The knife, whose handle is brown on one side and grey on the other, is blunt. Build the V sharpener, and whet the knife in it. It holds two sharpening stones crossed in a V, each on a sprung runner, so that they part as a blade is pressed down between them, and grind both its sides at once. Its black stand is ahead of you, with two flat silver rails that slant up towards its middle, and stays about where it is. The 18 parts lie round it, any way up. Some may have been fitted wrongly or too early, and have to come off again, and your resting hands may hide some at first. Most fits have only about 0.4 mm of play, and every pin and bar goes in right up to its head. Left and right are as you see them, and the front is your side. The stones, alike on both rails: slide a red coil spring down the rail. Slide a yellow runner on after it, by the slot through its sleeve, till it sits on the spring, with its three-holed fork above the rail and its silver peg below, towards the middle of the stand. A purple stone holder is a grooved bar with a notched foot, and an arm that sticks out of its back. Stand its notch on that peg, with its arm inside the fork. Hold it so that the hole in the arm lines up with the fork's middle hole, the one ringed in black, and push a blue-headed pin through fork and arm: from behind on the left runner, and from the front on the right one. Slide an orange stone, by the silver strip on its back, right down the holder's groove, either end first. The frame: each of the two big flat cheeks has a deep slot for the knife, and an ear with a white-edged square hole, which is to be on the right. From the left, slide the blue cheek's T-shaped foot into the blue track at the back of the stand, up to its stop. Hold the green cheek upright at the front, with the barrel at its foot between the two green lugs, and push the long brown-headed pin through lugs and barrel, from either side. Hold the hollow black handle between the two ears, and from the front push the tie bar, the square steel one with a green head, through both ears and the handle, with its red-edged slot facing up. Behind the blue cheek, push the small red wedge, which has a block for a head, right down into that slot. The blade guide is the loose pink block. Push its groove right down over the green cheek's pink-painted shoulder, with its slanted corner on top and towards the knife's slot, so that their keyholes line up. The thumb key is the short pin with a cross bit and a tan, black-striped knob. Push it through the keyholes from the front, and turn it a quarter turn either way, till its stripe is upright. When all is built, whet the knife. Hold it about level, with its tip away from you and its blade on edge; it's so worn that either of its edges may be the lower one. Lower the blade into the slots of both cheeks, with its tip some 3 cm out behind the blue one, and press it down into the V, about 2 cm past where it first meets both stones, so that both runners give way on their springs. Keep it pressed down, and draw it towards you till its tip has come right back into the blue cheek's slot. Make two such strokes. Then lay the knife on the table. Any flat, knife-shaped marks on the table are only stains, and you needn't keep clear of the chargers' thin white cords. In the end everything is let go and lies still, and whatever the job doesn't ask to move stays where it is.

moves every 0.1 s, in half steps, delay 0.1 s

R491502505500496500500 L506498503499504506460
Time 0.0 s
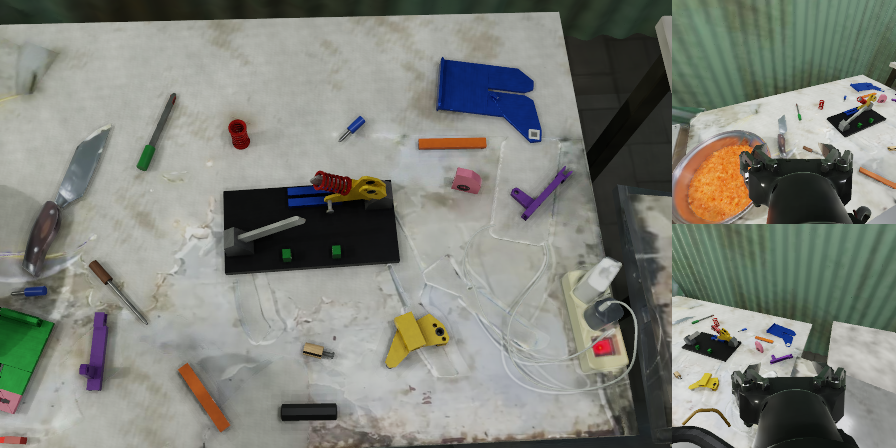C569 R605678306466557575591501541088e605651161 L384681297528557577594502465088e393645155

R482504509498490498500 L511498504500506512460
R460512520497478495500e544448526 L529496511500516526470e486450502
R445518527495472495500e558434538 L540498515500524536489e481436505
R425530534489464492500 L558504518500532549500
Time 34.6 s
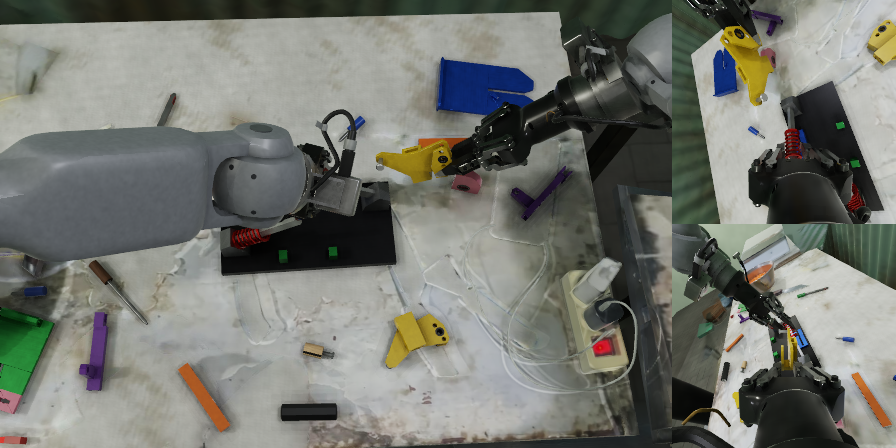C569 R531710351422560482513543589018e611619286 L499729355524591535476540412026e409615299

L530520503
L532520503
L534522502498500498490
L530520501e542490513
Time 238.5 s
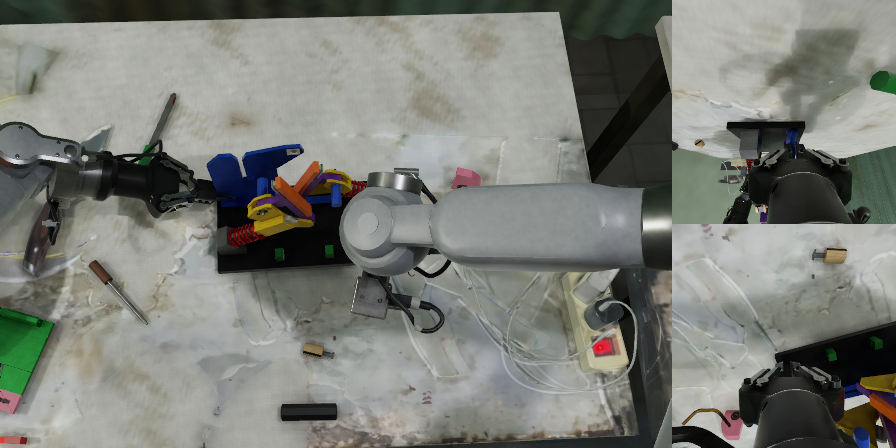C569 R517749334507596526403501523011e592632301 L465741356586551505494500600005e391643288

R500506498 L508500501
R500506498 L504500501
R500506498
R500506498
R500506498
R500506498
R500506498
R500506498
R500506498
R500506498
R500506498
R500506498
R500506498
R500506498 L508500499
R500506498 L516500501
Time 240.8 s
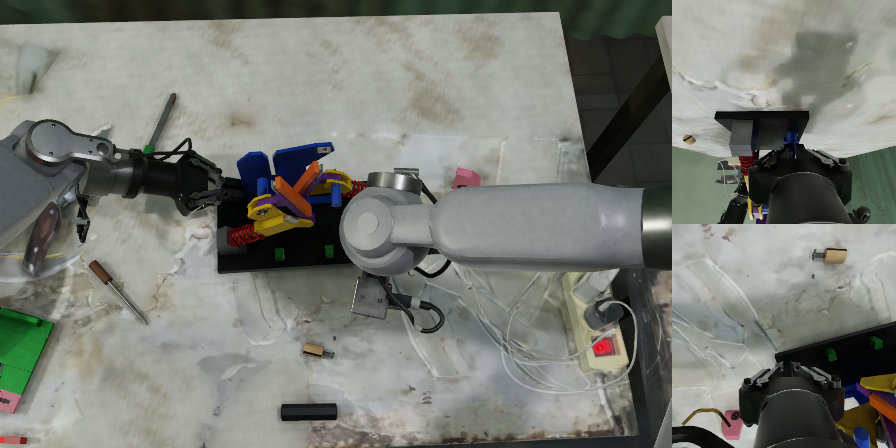C569 R517749334507596526403501523011e592632301 L475741356586551505494500600005e394642290

R500506498 L522498502
R500506498 L524498502
R500506498 L524498502
R500506498 L524498502
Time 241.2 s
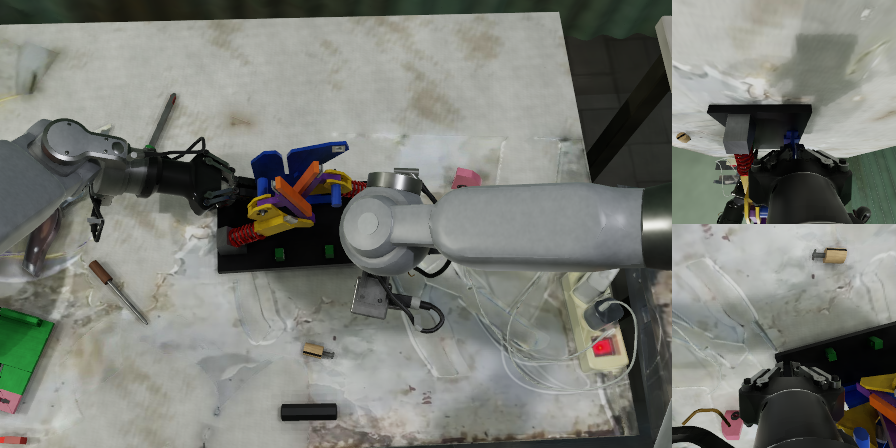C569 R517749334507596526403501523011e592632301 L480741356586551505494501600005e396642291

R500506498 L518498501
R500506498 L512498502
R500506498 L508498501
R500506498 L508498501
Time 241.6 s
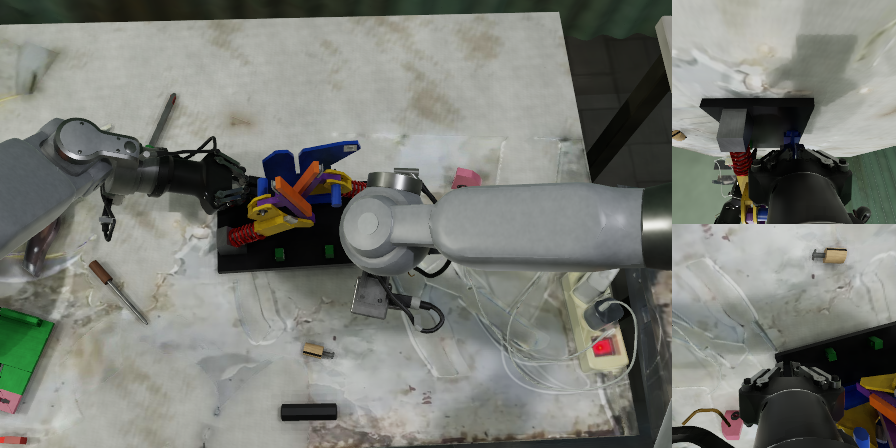C569 R517749334507596526403501523011e592632301 L483741357586551505494500600005e397641292

R500506498 L506498501
R500506498 L504498501
R500506498 L504498501
R500506498 L504498501
R500506498 L504498501
R500506498 L504498501
R500506498 L504498501
R500506498 L504498501
R500506498 L504498501
R500506498 L504498501
R500506498 L504498501
R500506498 L504498501
R500506498 L504498501
R500506498 L504498501500500498514
R500506498 L504498501500500498514
R500506498 L502500500500500500512
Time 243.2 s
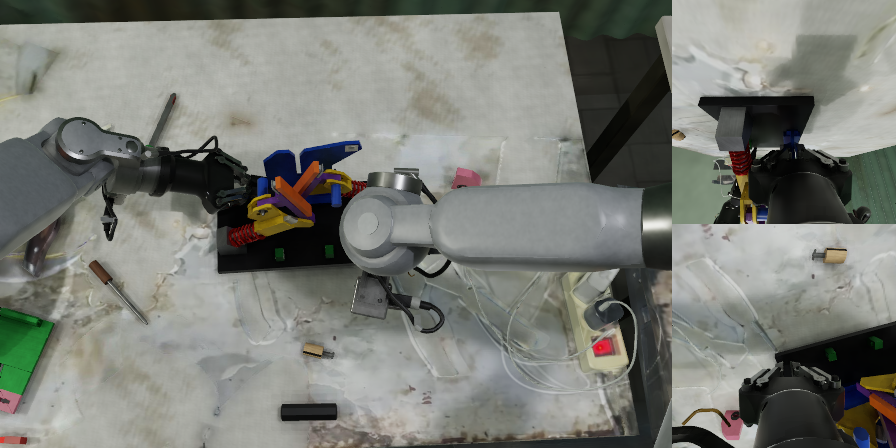C569 R517749334507596526403501523011e592632301 L484740357586551505494500600010e397641292

R500506498 L494506497
R500506498 L494506497
R500506498 L494506497
R500506498 L492506497
R500506498 L492506497
R500506498 L492506497
R500506498 L492506497
R500506498 L492506497
R500506498 L494504499
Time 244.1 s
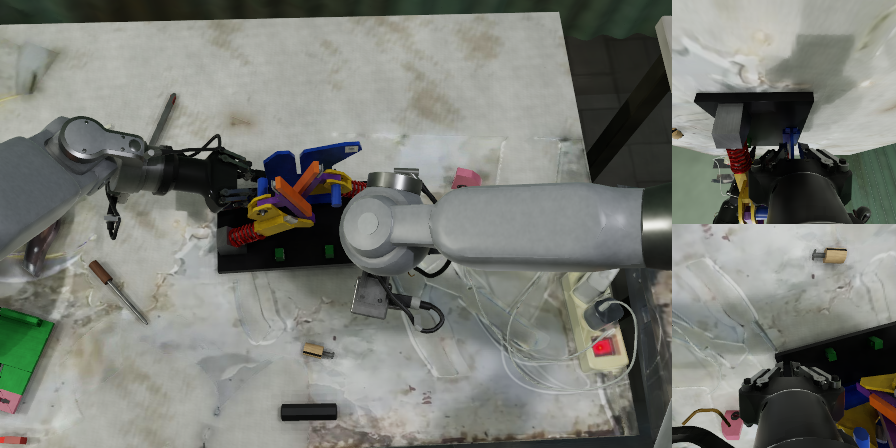C569 R517749334507596526403501523011e592632301 L485740357586551505494500600018e397641292

R500506498 L494502499
R500506498 L496502499
R500506498 L496502499
R500506498 L496502499
R500506498
R500506498
R500506498
R500506498
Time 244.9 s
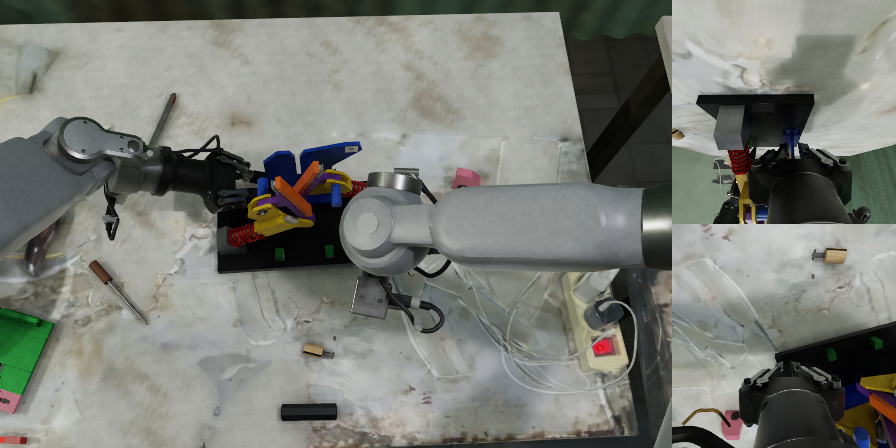C569 R517749334507596526403501523011e592632301 L484740357586551505494500600018e397641292

R500506498
R500506498 L488494500
R500506498 L476488500
R500506498 L461478501500498500526
R500506498 L453472502500496502526
R500506498 L434478509494486511518
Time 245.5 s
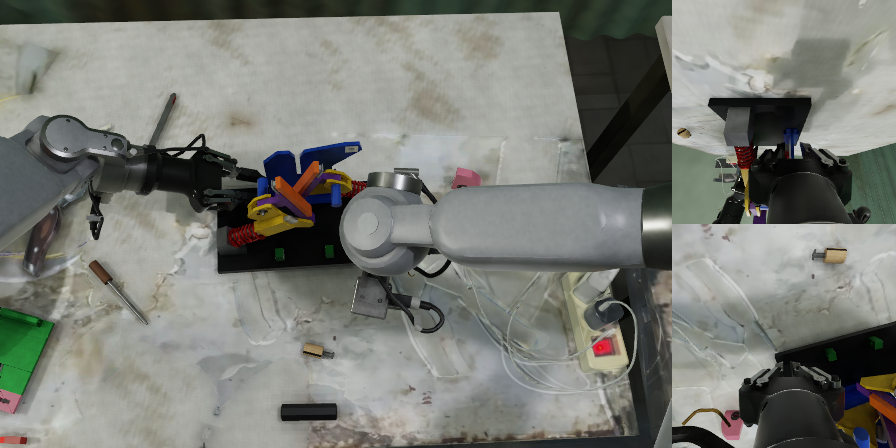C569 R517749334507596526403501523011e592632301 L478738357585552505494501600032e394639290

R500506498 L423484513490478521505
R500506498 L405486508489472527500
R500506498 L394486500487468528500
R500506498 L386488489487466526500
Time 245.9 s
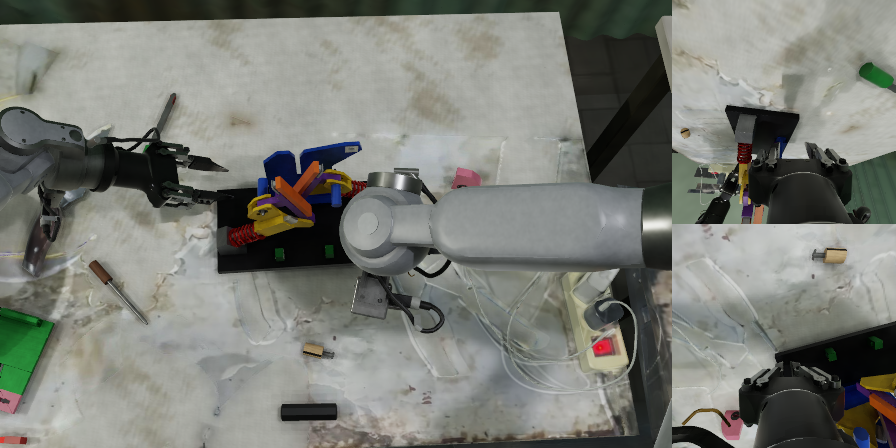C569 R517749334507596526403501523011e592632301 L460736359574566515475506597043e385628283

R500506498 L388488479488468524500
R500506498 L388492467486468524500e460442438
R500506498 L391492463486466524500e466448437
R500506498 L393492451486468524500
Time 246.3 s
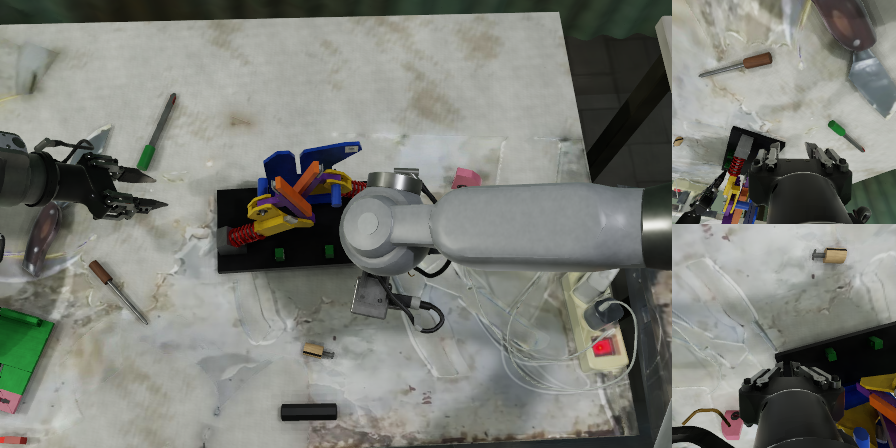C569 R517749334507596526403501523011e592632301 L435736355555580524451508587043e376617270

R500506498 L398490444486468522500
R500506498 L404492435486468520500
R500506498 L409492428485470518500
R500506498 L417494417483470517500
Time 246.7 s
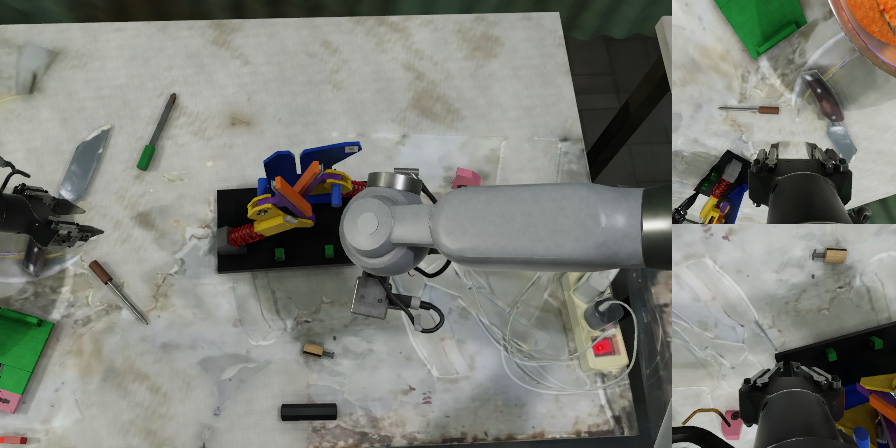C569 R517749334507596526403501523011e592632301 L412736343534591525430507571043e368612254

R500506498 L422494412483470517500
R500506498 L436494402483472515500
R500506498 L443494397482472513500e480512405
R500506498 L458494391480474511500e494482430
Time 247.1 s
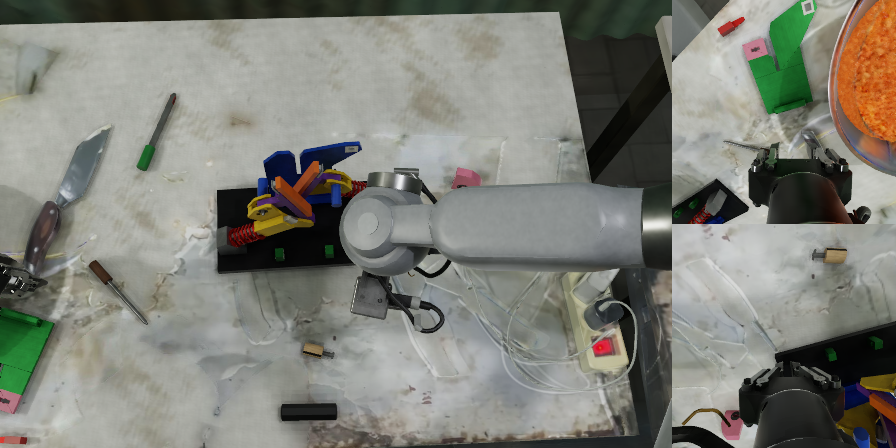C569 R517749334507596526403501523011e592632301 L395736323517597517415506553043e363612236

R500506498 L463496386480474513500
R500506498 L475498386480478511500
R500506498 L482496389478482508500e528410503
R500506498 L489496411481486505500e533412522
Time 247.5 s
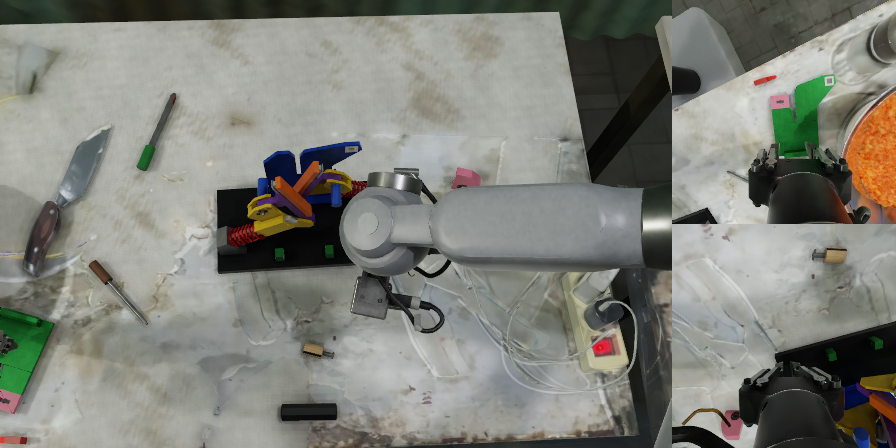C569 R517749334507596526403501523011e592632301 L388736300508600504407506536043e364605227

R501506496 L493498424485490506500
R501506496 L497500447489494504500
R500506498 L502498466494498501500e527452533
R500506498 L500498488e525460535
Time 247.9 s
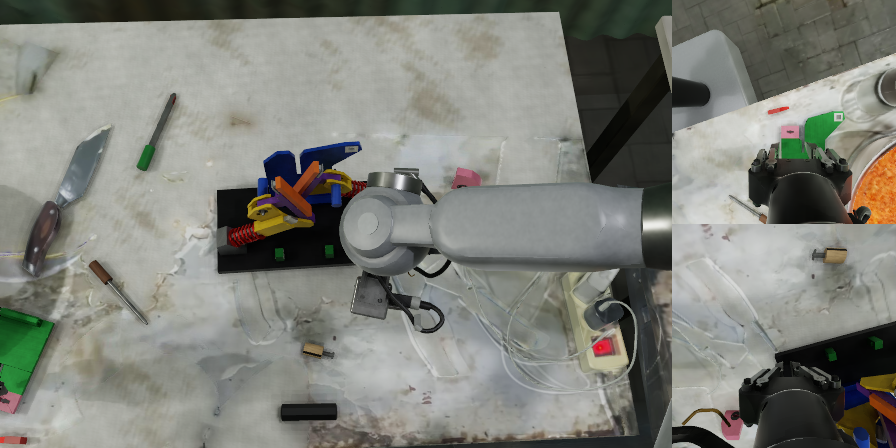C569 R517749334507596526403501523011e592632301 L387736287506600496404507528043e368593229

R500506498 L496500489
R500506498 L503502496
R500506498
R500506498
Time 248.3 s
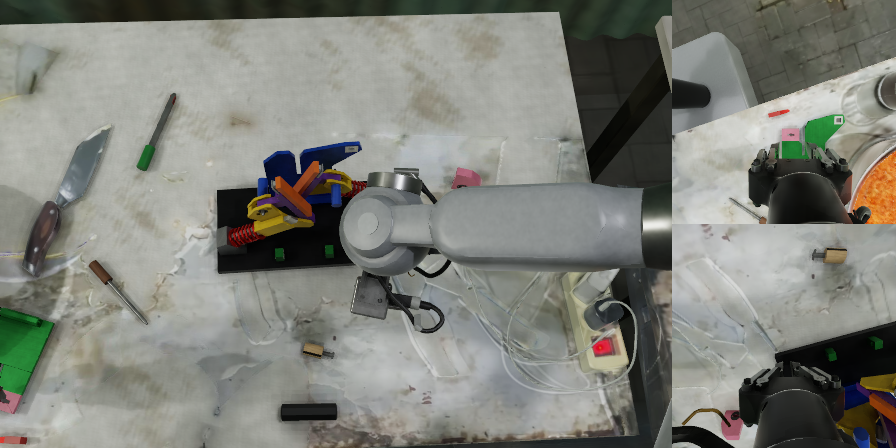C569 R517749334507596526403501523011e592632301 L387736286505600495404507529043e371589233

R500506498
R500506498
R500506498
R500506498
R500506498
R500506498
R500506498
R500506498
R500506498 L500510500
R500506498 L500520498
R500506498 L502538498e506504546
R500506498 L502548498e510506561
R500506498 L497546491
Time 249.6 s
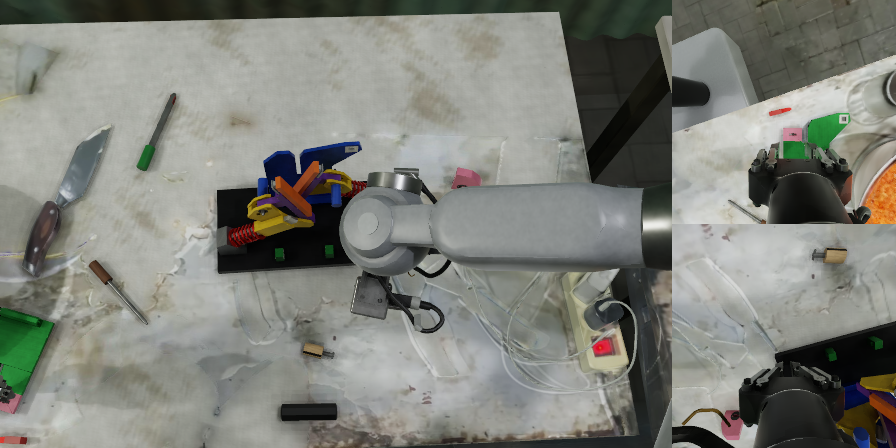C569 R517749334507596526403501523011e592632301 L388741286506600495404507529043e371590237

R500506498 L499538494
R500506498 L500526500e511502540
R500506498 L500516500e519490546
R501506496 L494508497
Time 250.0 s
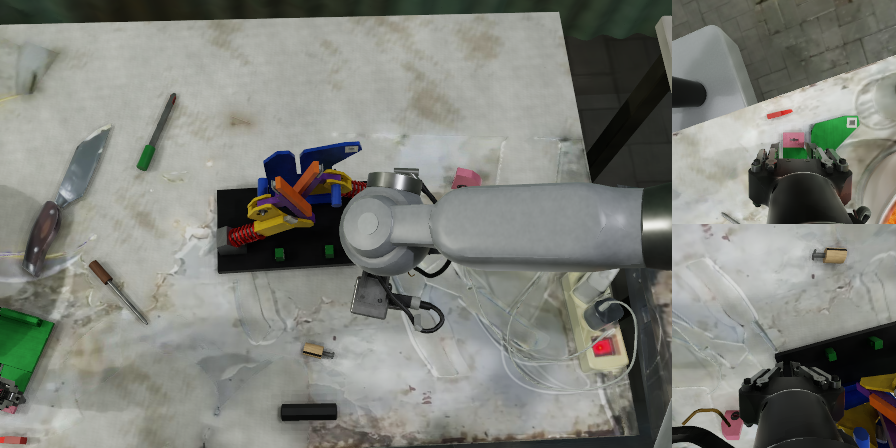C569 R517749334507596526403501523011e592632301 L388747286506600495404507528043e371593244

R500506498 L496504497
R500506498 L498500502500500500460
R500506498 L498500502500500500460
R500506498 L498500502500500500464
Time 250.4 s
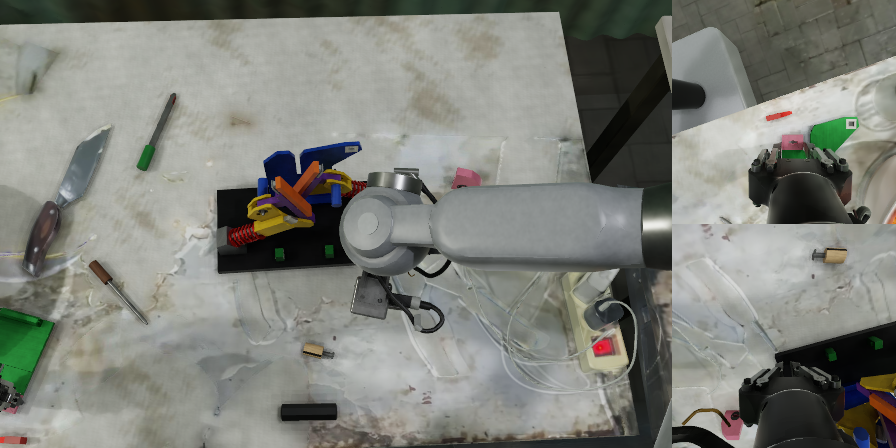C569 R517749334507596526403501523011e592632301 L388748285505600494404507529037e373592247

R500506498 L498500502500500500464
R501506496 L498500502500500500464
R500506498
R500506498
R500506498
R501506496
R501506496
R500506498
R500506498
R500506498
R500506498
R500506498
R500506498
R501506496
R501506496
R500492498 L500486500
R501478496 L500472500
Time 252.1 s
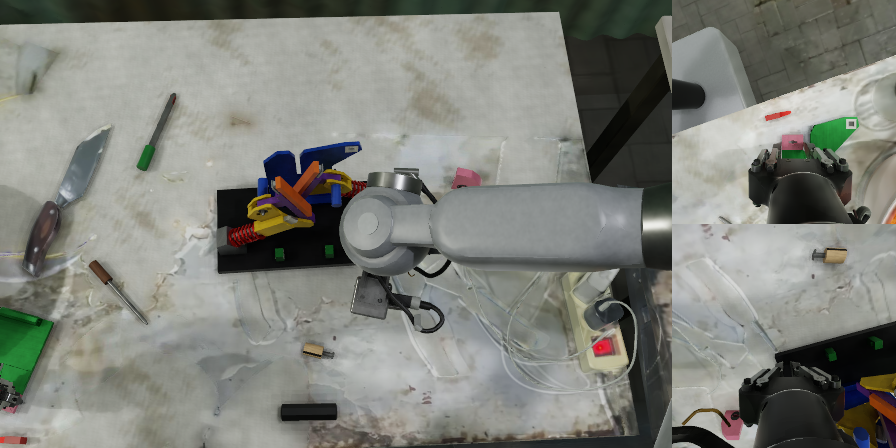C569 R517749334507596526403501523011e593631301 L388748285505600494404507529037e373591247

R497452495499496504509 L511454508502492498490e528452501
R490432498501492506509 L522444512505484497490e533444497
R485408493502484514507 L543438524505472493490
R478390484502478525500e576474444 L560434530506458487490
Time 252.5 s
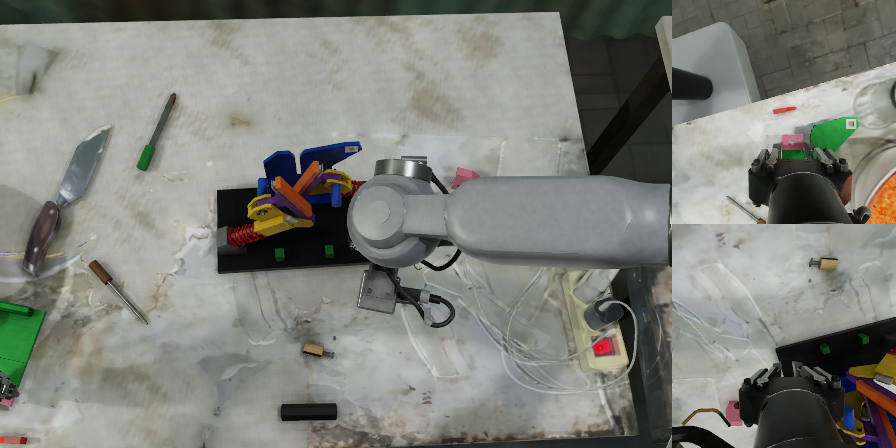C569 R516739333503597525402498519019e598627297 L391739287508600496402509519037e378583246

R475378480505472531500e592484424 L574432541507452483490
R468378472506468534500 L578434542507450483490e531454485
R466378472508468534500 L584438545505452481490e533458496
R467380470508468534500 L580444542503452480490
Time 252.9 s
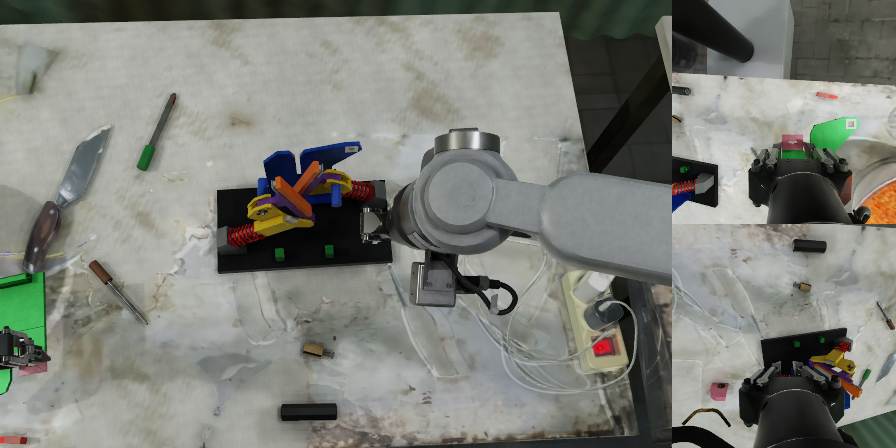C569 R511715328477594525403476499020e614623283 L406726295520598506404521484037e382575241

R463386469512466537500e560518419 L584446545502452478490
R458388471514466539500e552528424 L588446545500452478490
R456406470514468537500 L590448546498454475490
R453418476516472535500 L590450544498454473490
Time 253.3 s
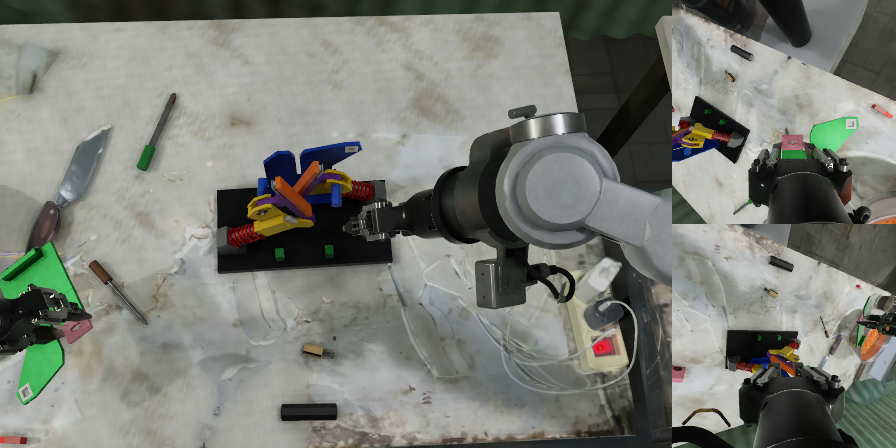C569 R503692322447581523416453473020e625625268 L423715304532593516421536450037e386570240

R455444480513476529500 L588450545496454473490
R456464486510480524500 L590450544495456471490
R465484492506488515500 L590452544493458470490e492508501
R478496498503494509500 L591456540491458468490e486514502
